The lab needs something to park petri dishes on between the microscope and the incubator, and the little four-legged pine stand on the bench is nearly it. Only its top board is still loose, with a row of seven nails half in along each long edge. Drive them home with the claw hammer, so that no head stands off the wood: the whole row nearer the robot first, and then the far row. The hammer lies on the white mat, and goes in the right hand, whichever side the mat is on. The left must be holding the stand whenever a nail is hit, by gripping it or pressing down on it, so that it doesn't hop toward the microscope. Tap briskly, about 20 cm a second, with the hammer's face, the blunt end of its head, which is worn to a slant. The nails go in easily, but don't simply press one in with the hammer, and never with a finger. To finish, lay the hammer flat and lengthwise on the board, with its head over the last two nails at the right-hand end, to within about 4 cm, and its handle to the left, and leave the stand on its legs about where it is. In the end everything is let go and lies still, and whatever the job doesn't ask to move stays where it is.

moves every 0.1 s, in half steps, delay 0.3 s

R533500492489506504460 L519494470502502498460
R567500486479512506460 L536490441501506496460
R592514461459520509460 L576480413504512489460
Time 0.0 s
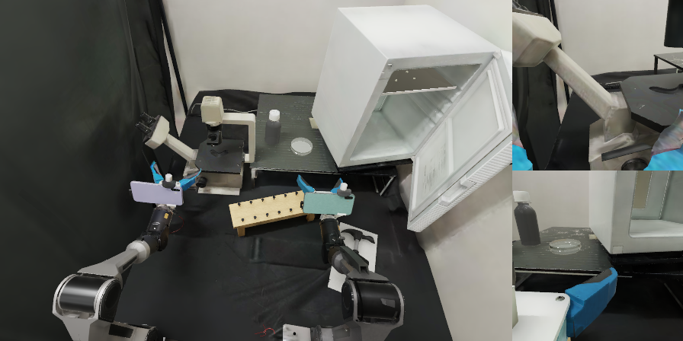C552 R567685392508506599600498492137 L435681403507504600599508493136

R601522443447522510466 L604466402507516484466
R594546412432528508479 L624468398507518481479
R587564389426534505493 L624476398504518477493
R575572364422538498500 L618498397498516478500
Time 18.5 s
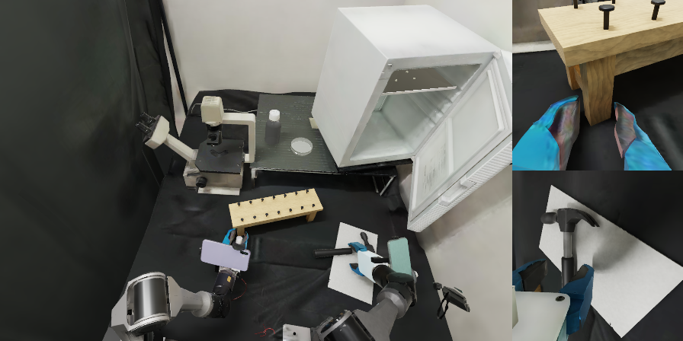C552 R595723331506584554509554416056 L493727355520539590597501477027

R483502528477484484500
R483512528470480479500
R491528520463476476500
R501538514460476473500
R505538507470482479500
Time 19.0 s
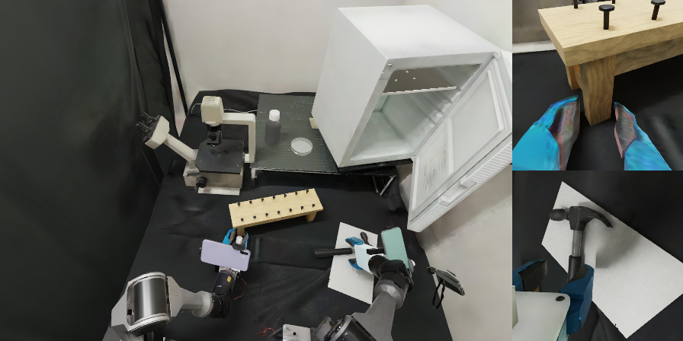C552 R593721335508587549519547414056 L493727355520539590597501477027

R509534503479490487500
R507528495489496494478
R506524491493498497478
R506518487495498497484
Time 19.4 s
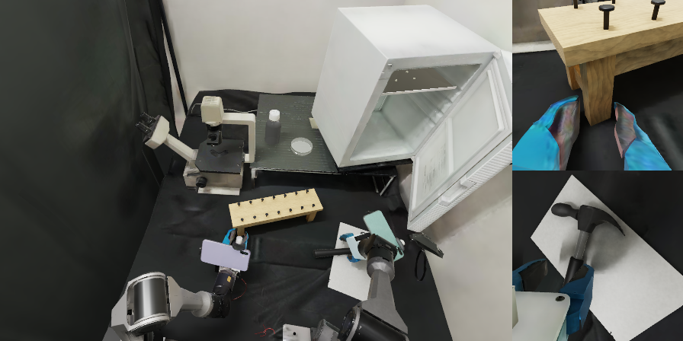C552 R592726338514593534534528410056 L493727355520539590597501477027

R505518483498498498493
R505518481498498498494
R504514479
R500514480496498499472
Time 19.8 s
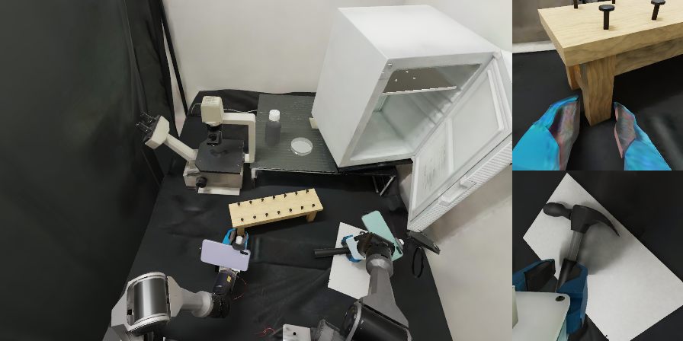C552 R593728337515594531535525410031 L493727355520539590597501477027

R500514480496498499472
R498514480494496499478
R496516480492496499479
R498516480492496499479
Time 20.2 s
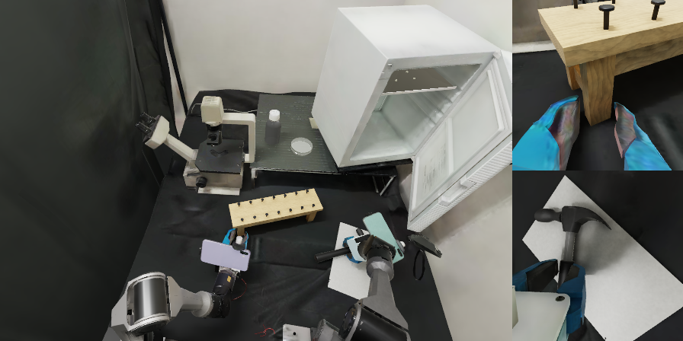C552 R594728337516593533534527410023 L493727355520539590597501477027

R496516480492496499479
R496516480492496499490
R497514482494496499490
R497514482494496501490
R497514482494496501490
R497512484494496501490
R497512486494498501490
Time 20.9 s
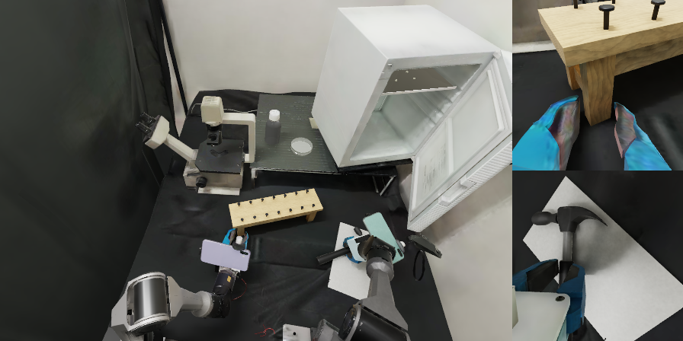C552 R594728337516593534534527410022 L493727355520539590597501477027

R496512487494500501490
R496512487
R495510495492502499515
R497506505489502498515
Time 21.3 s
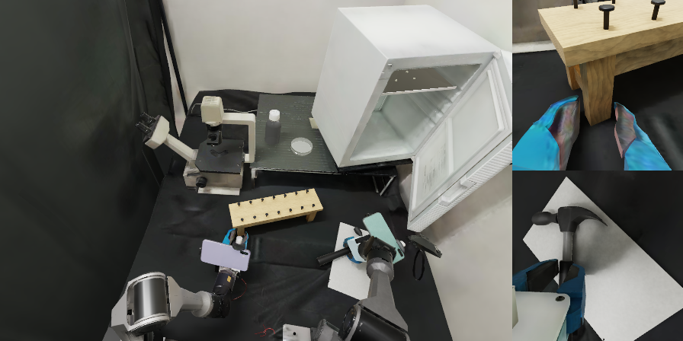C552 R594728337516593534536527410022 L493727355520539590597501477027

R497510505490504500510
R498506511496506501500
R496504511500506502494
R496504511500506502494
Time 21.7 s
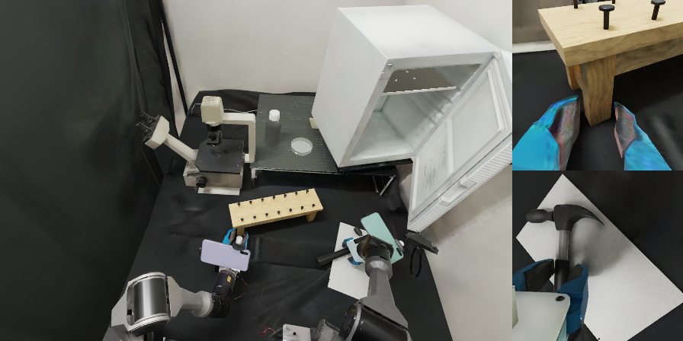C552 R595729335517594530537522410035 L493727355520539590597501477027

R498502511500506502493
R498502511502506502500
R498500511502506502500
R498498511502506502500
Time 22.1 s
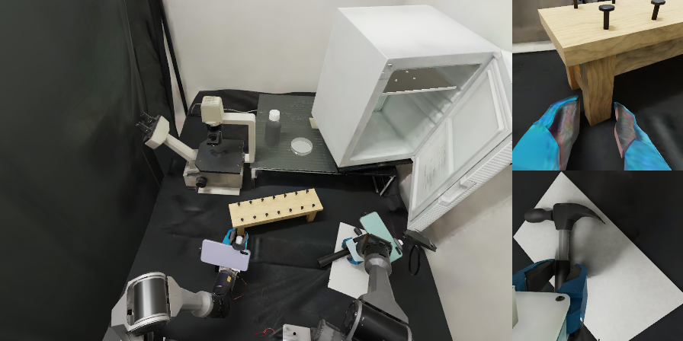C552 R594730335517594528537520410029 L493727355520539590597501477027

R498498511502506502500
R498498511502506502500
R498498511502506500474
R497498509502504500474
R499498508502504500477
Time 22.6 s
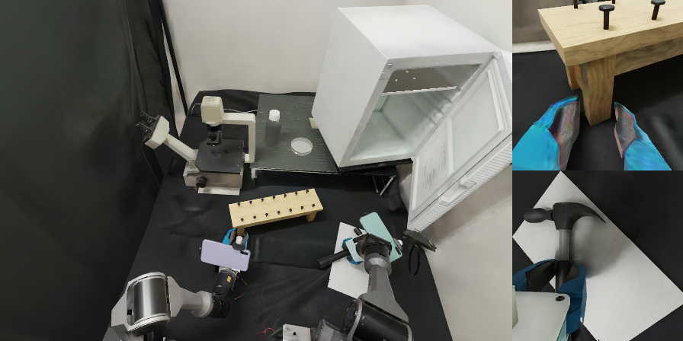C552 R594731335517594528537520409026 L493727355520539590597501477027

R499498508502504500477
R499498506502504500477
R499498506
R499498506
R499498506
R499498506
R499498506
R501498504
R501498504
R501498504
R501498504
R501498504
R501498504
R501498504
R501498504
R501498504
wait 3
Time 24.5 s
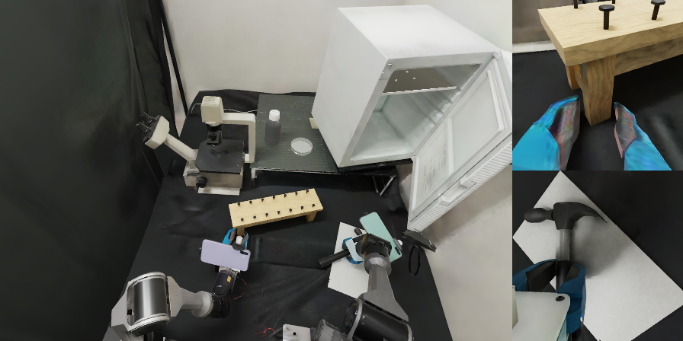C552 R594731336517594528537521409024 L493727355520539590597501477027

R504466513509492492490
R508432523518484485490
R508396541521454468490
R509360561524422451490
R509356574517398438490
R506362580512388433490
R502376579508386430490
R497388574503386428490
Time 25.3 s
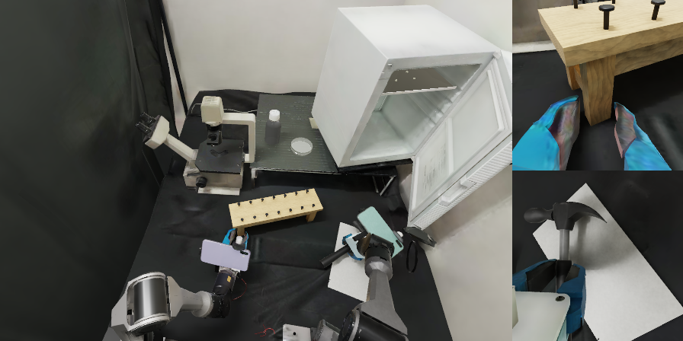C552 R594722339519591537556521420024 L493727355520539590597501477027

R493396572503386428490
R491400573503388428490
R489398575505388426490
R490396577508390423490
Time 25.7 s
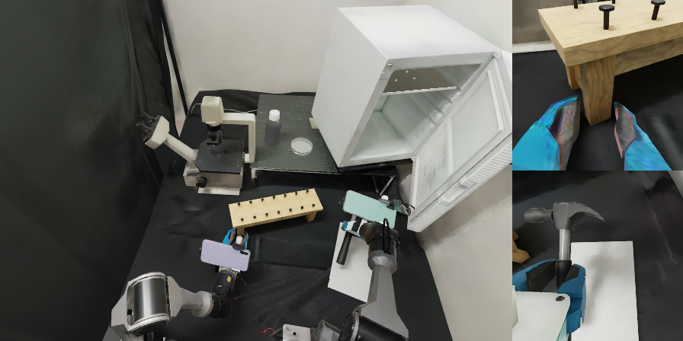C552 R593709350517585549594500466024 L493727355520539590597501477027

R488392577512390421490
R486388578514392420490
R482386579516392420490
R477382577518394419490
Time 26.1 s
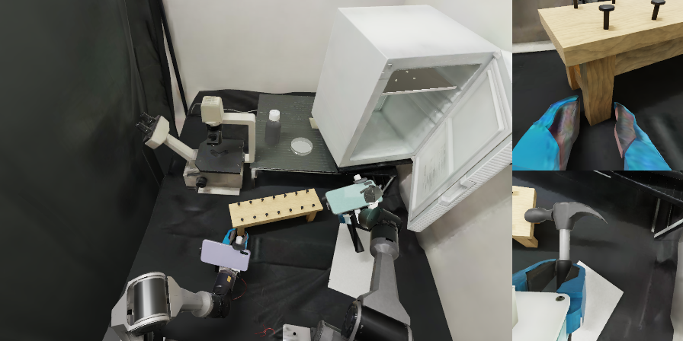C552 R591702360511582556593472524024 L493727355520539590597501477027

R473378576521394417490
R471376574525394416490
R470380569528402418490
R469382565528408422490
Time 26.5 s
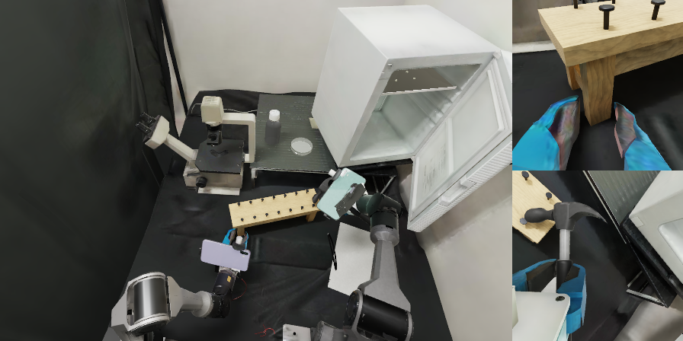C552 R587694371503579561553447566024 L493727355520539590597501477027

R474398558526422432490
R477410551526432442490
R487430541521452458490
R494442534519466468490
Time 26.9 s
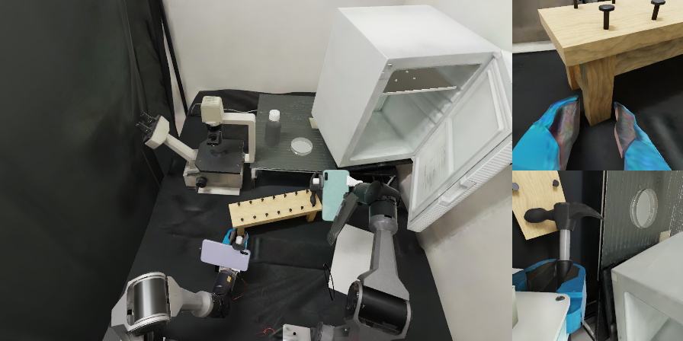C552 R582686380495576565495435575024 L493727355520539590597501477027

R500440524518478476490
R501438518519484480490
R503438514517486481490
R504438513517488481490
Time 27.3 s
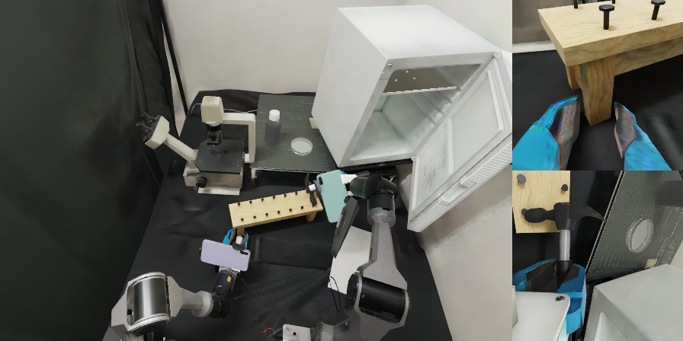C552 R579685385490575565471435570024 L493727355520539590597501477027

R506438513517488483490
R506438511517488483490
R506442511517488483490
R503448508514492487490
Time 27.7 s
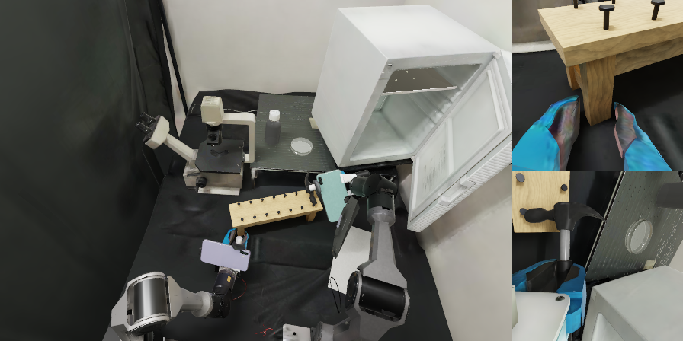C552 R579685386490575565470435570024 L493727355520539590597501477027

R503458506511496492490
R503474506508498497490
R503490504
hold
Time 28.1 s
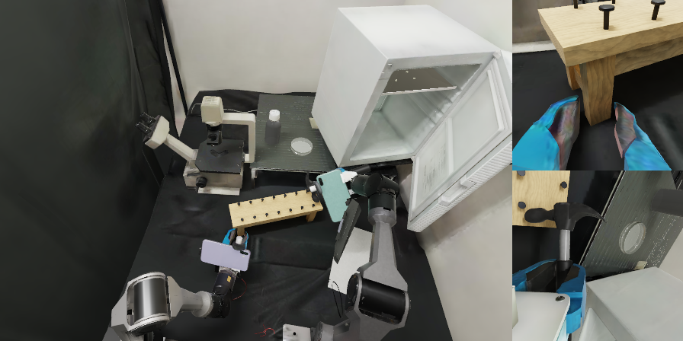C552 R579680387490573568462434565024 L493727355520539590597501477027

hold
hold
R497500496
R492500489
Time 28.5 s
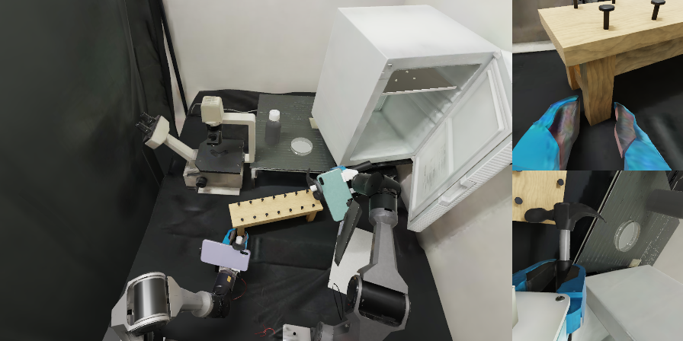C552 R579678387491571569460434563024 L493727355520539590597501477027

R483552460
R474606436
R487548474
R504466524
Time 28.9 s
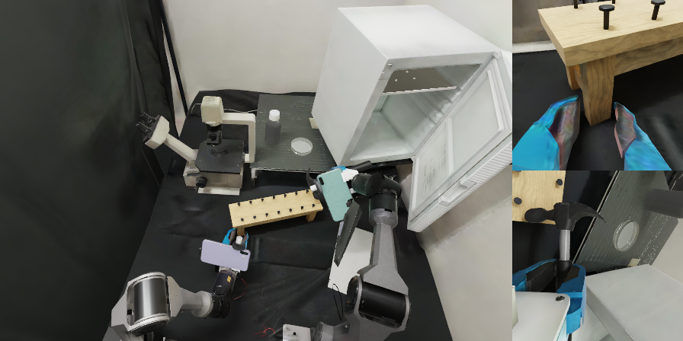C552 R579678387491570570461433562024 L493727355520539590597501477027

R507454529494498499490
R504474513
R491552471
R476622437490500502490
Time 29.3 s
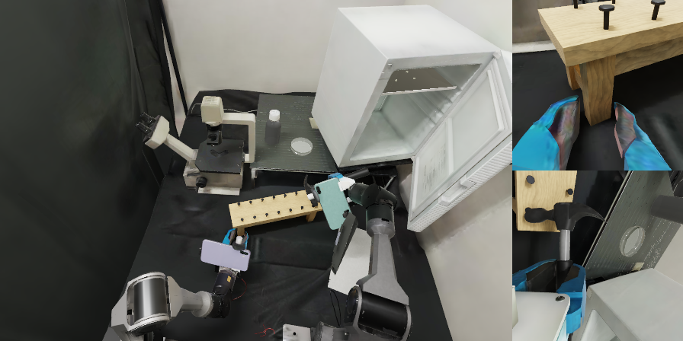C552 R577680385491570571461432562024 L493727355520539590597501477027

R475556472490496502490
R476456525494492501490
R448432530496488499490
R423456510498488500490
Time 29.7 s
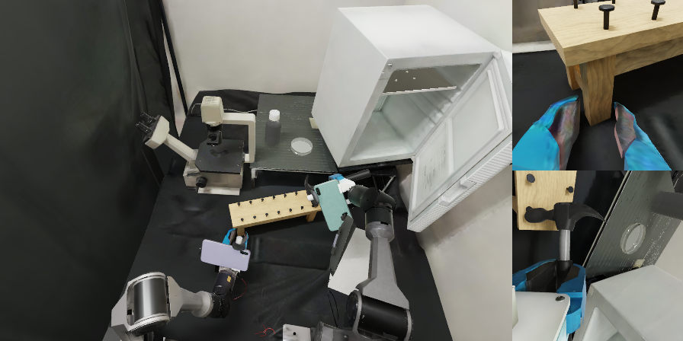C552 R577684382492570571462432562024 L493727355520539590597501477027

R428546464496490501490
R447620430490494502490
R484564466490498500490
R510474521493498497490
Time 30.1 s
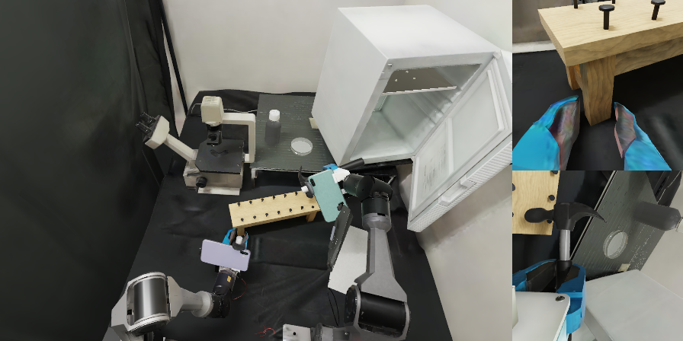C552 R569675386488568572458431558024 L493727355520539590597501477027

R512452530
R511474516
R501552471
R491620439492502499490
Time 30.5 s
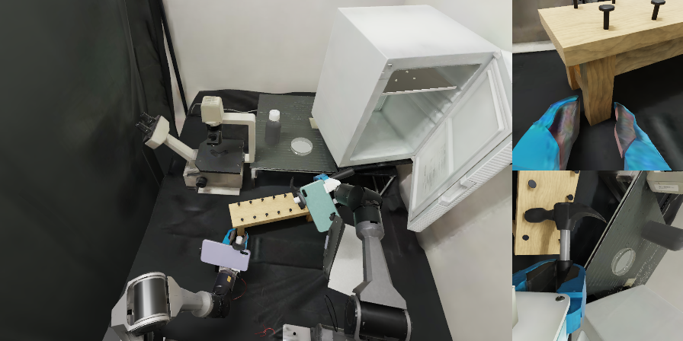C552 R564680383485570570456432559024 L493727355520539590597501477027

R485554474492498499490
R482458524494494499490
R448432530496488499490
R421456510498488500490
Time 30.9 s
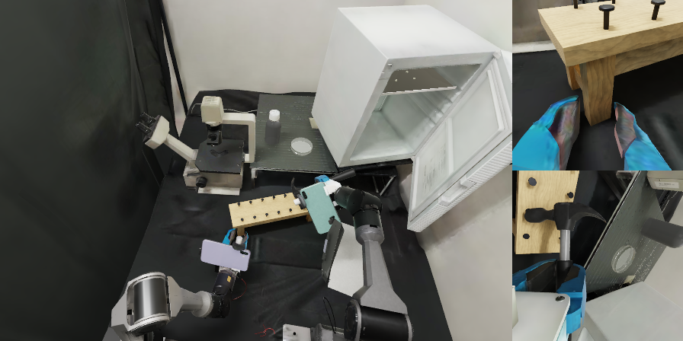C552 R564684380487570571457432559024 L493727355520539590597501477027

R431546466496490501490
R455622429490494500490
R490566467491498497490
R510474521493500497490
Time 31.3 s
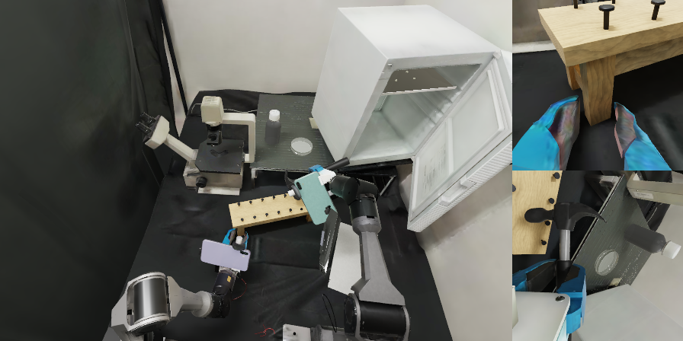C552 R556674384483568571454430555024 L493727355520539590597501477027

R510448533
R511470518
R506552475
R499620439491500497490
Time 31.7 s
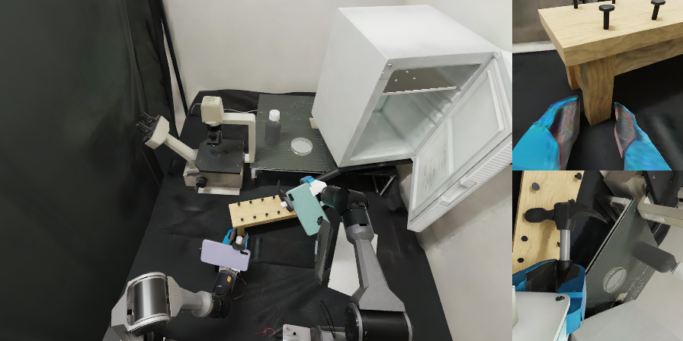C552 R551680381480570568453432556024 L493727355520539590597501477027

R489554475491496497490
R480458526493492497490
R445430534500484498490
R417454515502480498490
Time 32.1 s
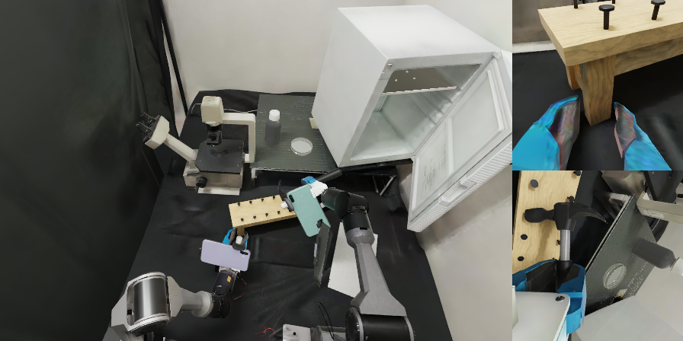C552 R552684378481570569454432557024 L493727355520539590597501477027

R434498494496486499490
R465528486489492498490
R494530491489498496490
R510522498493500495490
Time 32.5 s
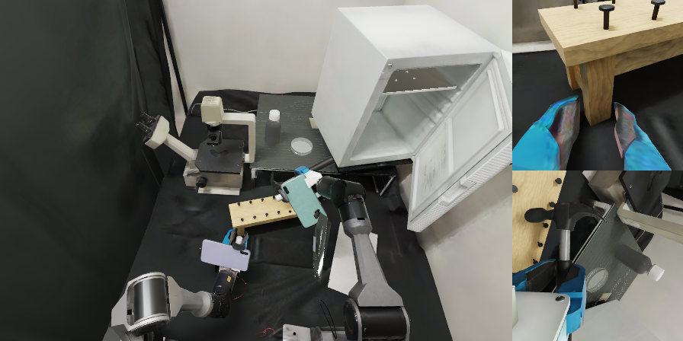C552 R543673383475568570449430550024 L493727355520539590597501477027

R508516501495502497490
R506514499
R506512499
R504508499
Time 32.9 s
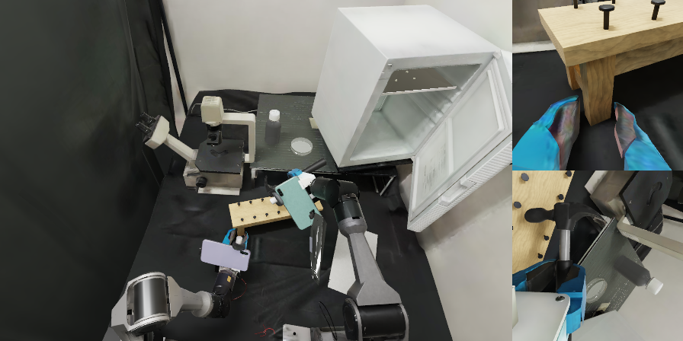C552 R539676382474570567447432551024 L493727355520539590597501477027

R500506498
hold
hold
hold
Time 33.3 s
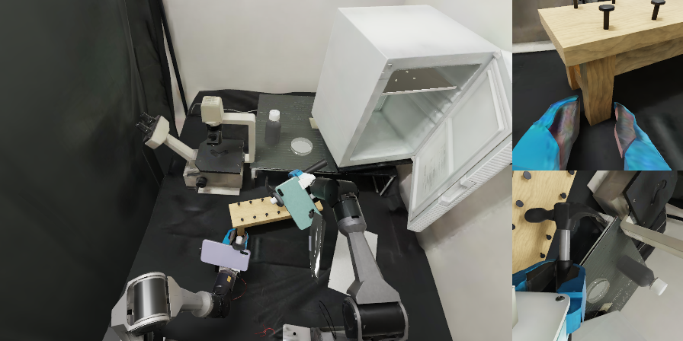C552 R540677382475571566447433552024 L493727355520539590597501477027

hold
R497552470
R491606441
R496544476
R497454527
R495448527496494499490
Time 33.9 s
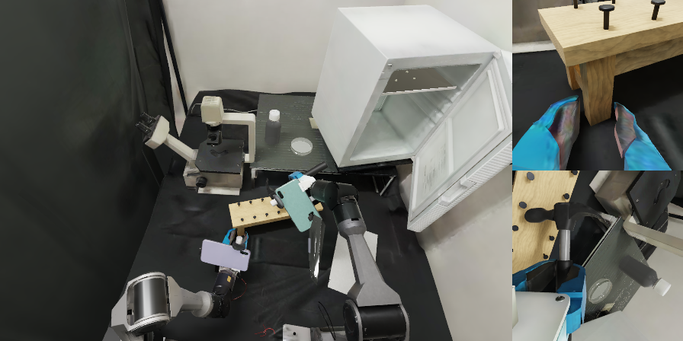C552 R541681379476571566447433552024 L493727355520539590597501477027

R499464516
R502536475
R499606441
R488538478
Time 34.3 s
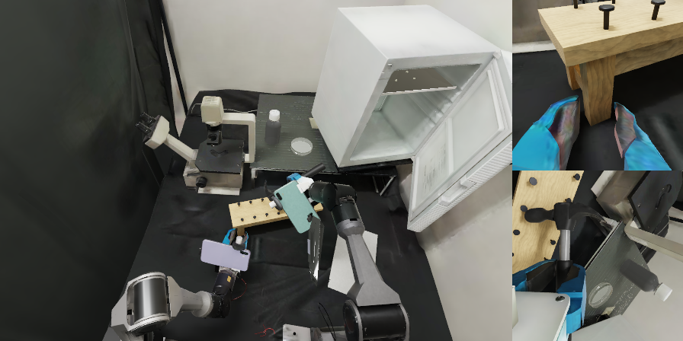C552 R539679381474571566446433551024 L493727355520539590597501477027

R475442531500494500490
R436430530498486500490
R411448512502482502490
R431530468502488500490
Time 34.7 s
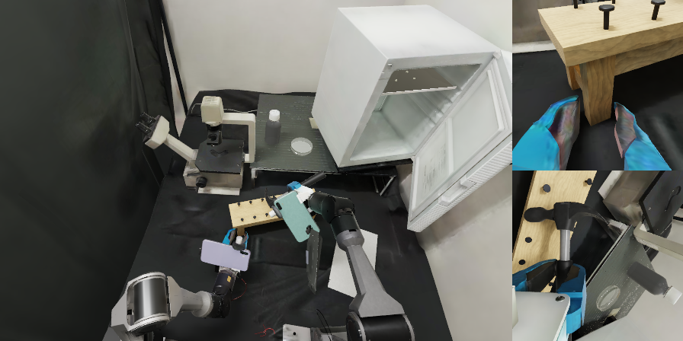C552 R539685377475572565446434552024 L493727355520539590597501477027

R461606432496492499490
R490554469494498499490
R507464525
R506448531
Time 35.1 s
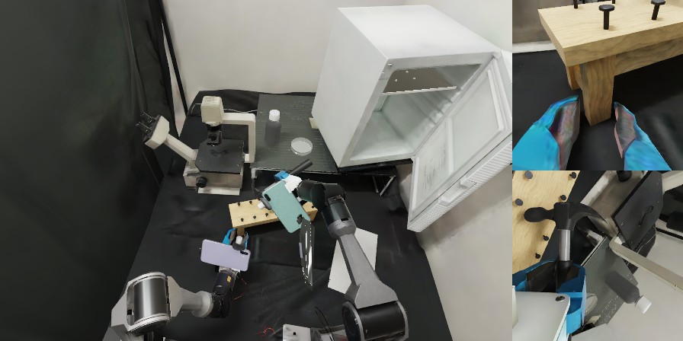C552 R527680378469570565443432546024 L493727355520539590597501477027

R508464521
R508536478
R506600444
R490536479498498498490
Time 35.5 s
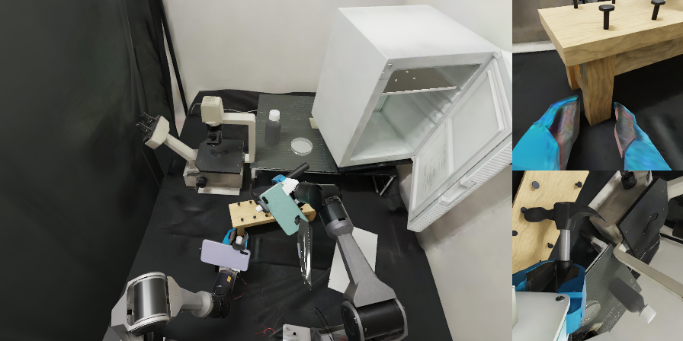C552 R526679379469571563442433547024 L493727355520539590597501477027

R471440530500494500490
R434428528500488500490
R412446510504486501490
R435530467502490500490
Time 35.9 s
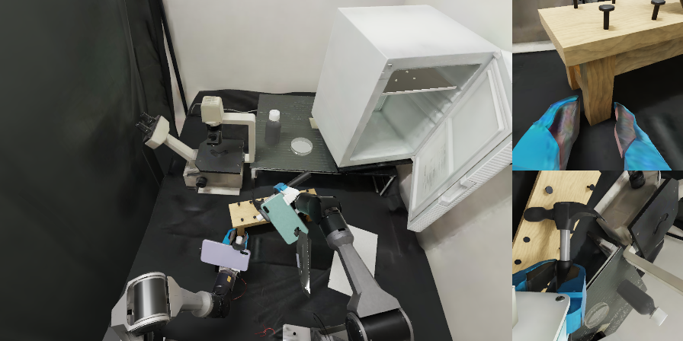C552 R527686375470572562442434548024 L493727355520539590597501477027

R468604435496494499490
R495552472
R507462525
R504444534
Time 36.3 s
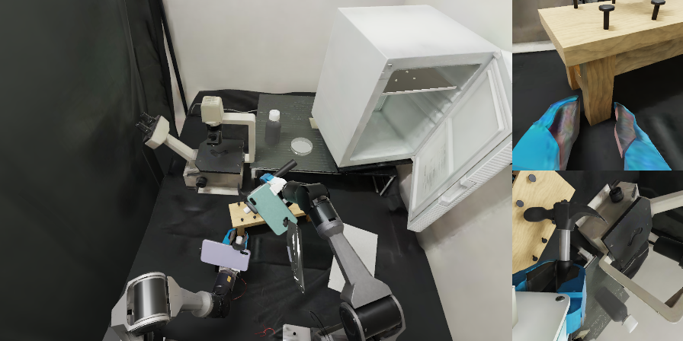C552 R514680376464570562440432542024 L493727355520539590597501477027

R506460523
R509534482
R513600447
R494536481499498496490
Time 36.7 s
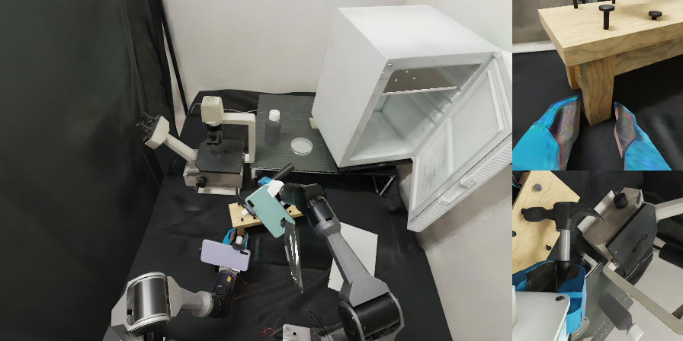C552 R513679376464571560440433543024 L493727355520539590597501477027

R472442527502494498490
R436426528502488498490
R411444512504486501490
R435526469502490500490
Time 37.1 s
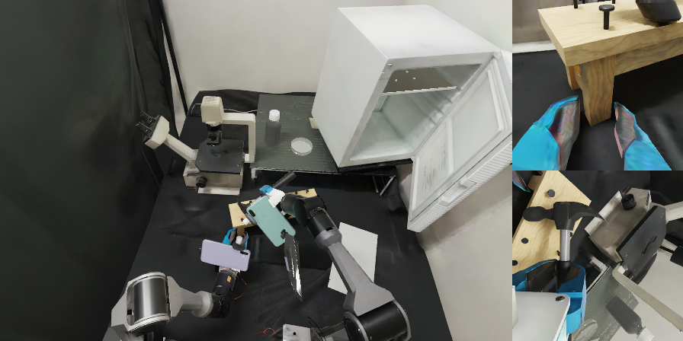C552 R514686373465572560439434544024 L493727355520539590597501477027

R472604434496494499490
R499554472495498497490
R507466525
R504444536
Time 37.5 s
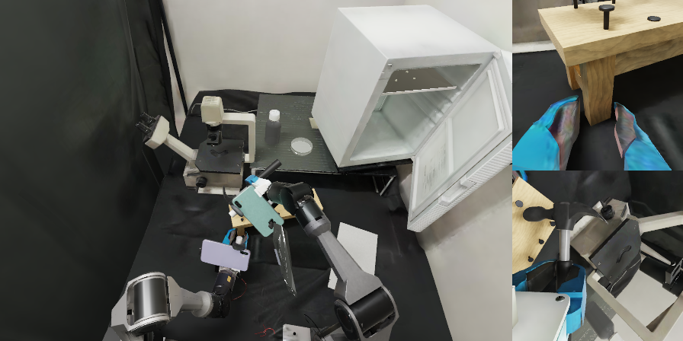C552 R501680374460570559437432538024 L493727355520539590597501477027

R507458525506500497490
R511532482
R517598446
R511534484
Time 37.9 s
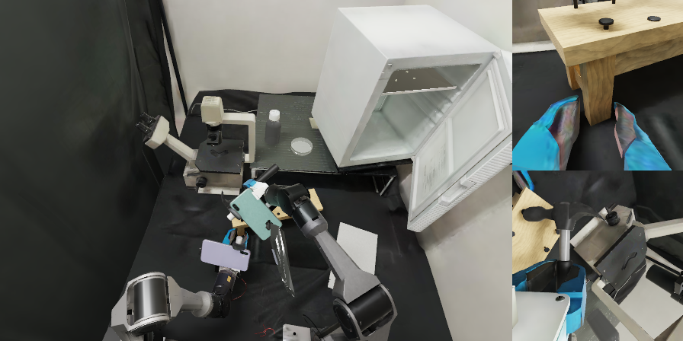C552 R501679374460571558437433539024 L493727355520539590597501477027

R498442535
R497426541
R501444530
R506478511
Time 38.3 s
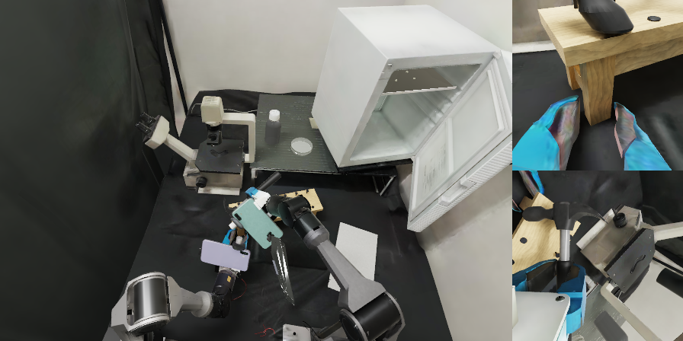C552 R502686370462572557437434541024 L493727355520539590597501477027

R508506501
R508512499
R506506501
R505498503
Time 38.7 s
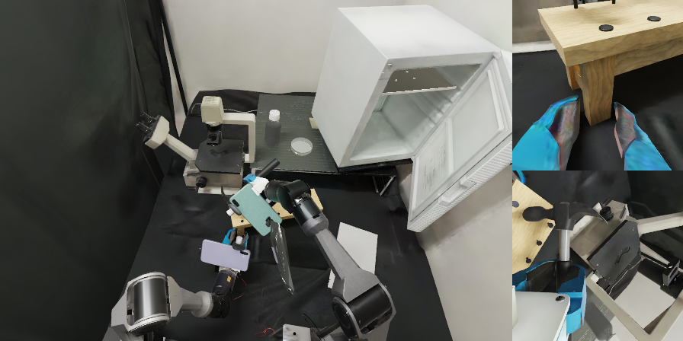C552 R501676375461571559437433539024 L493727355520539590597501477027

R503498504
R502498502
hold
hold
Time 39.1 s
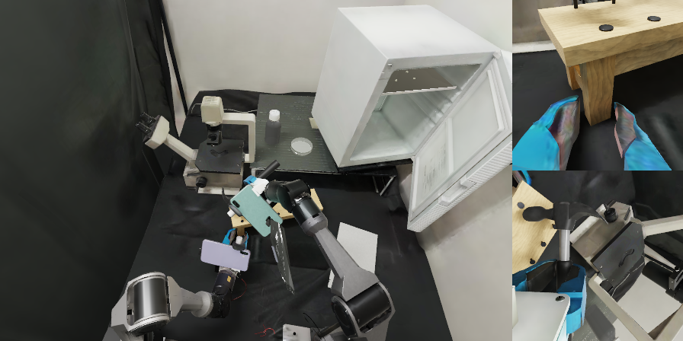C552 R501678375461572558436434539024 L493727355520539590597501477027

R543498511504504499490
R583498519510510498490
R618498525510516498490
R631492527508518501490
R633488525505520503490
R628486523505522503490
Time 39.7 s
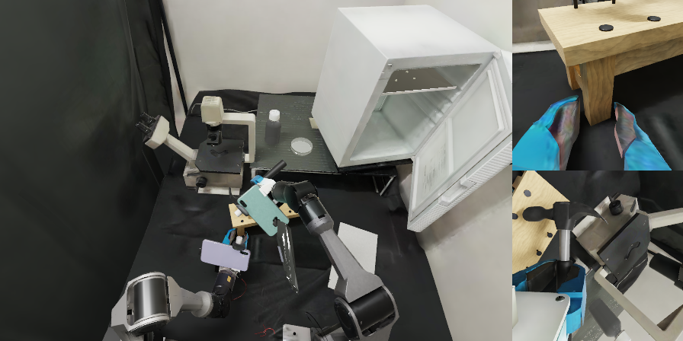C552 R510679377465572560436434540024 L493727355520539590597501477027

R628490519503526504490
R626494514503528504490
R626496512501526504490
R626496514501526504490
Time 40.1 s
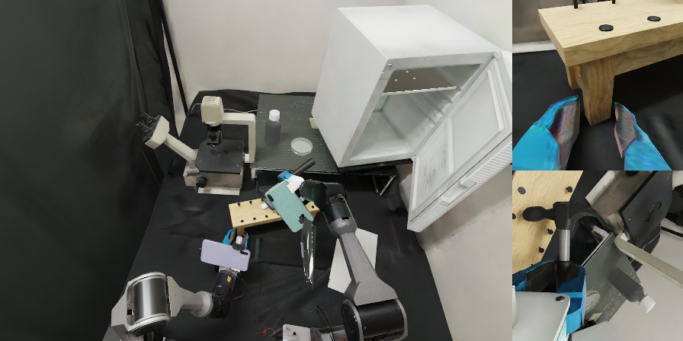C552 R534678382473570566441434547024 L493727355520539590597501477027

R604494512501520504490
R579496510501514504490
R530550476499506504490
R492604445
